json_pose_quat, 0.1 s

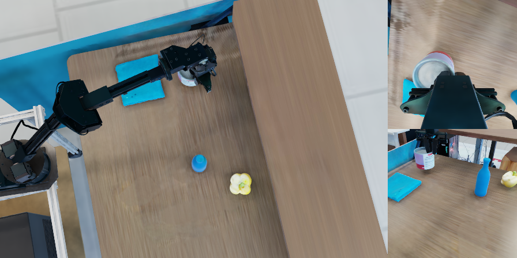R 425 131 84, -1 1 -100, 36 -93 -1, 8. Camera 357 -239 1318, 3 20 -98, 99 -15 0
{"arm": {"position": [0.425, 0.131, 0.084], "rotation": [0.004, -0.983, -0.184, 0.005], "gripper": 0.008}}

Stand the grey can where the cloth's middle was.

{"arm": {"position": [0.425, 0.131, 0.088], "rotation": [0.005, -0.983, -0.183, -0.007], "gripper": 0.000}}
